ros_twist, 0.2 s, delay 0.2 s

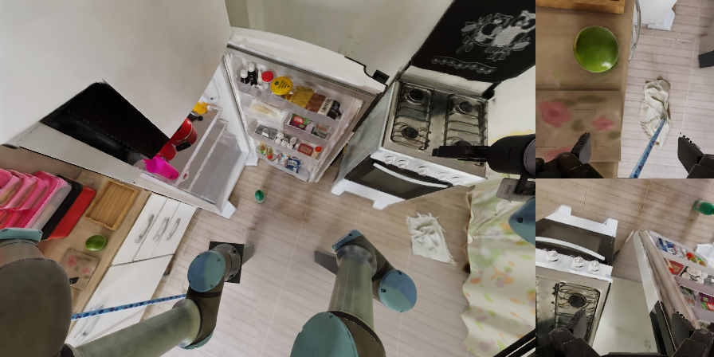R 376 -373 410, 46 0 -89, 3 100 2, 87. L -90 877 125, 0 0 -100, -19 -98 0, 88. Camera 126 82 850, 31 7 -95, 9 -100 -4

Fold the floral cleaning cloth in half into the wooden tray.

right_twist: {linear: {x: 0.000, y: 0.000, z: 0.000}, angular: {x: 0.00, y: 0.00, z: 0.00}}
right_gripper: {position: 0.087}
left_twist: {linear: {x: -0.002, y: 0.013, z: -0.014}, angular: {x: 0.00, y: 0.00, z: 0.00}}
left_gripper: {position: 0.088}
